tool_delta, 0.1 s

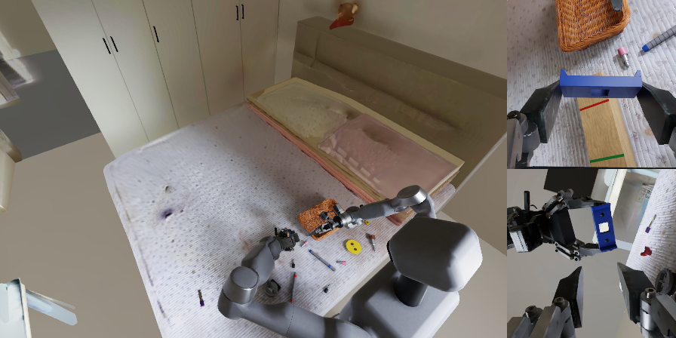R 294 1238 703, -90 -4 -44, -21 91 35, 33. L 198 1236 686, 45 69 57, 31 48 -82, 62. Camera 1495, 0 73 69, 100 0 0

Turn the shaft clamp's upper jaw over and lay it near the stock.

R500500500500500500501 L470494487500489508481
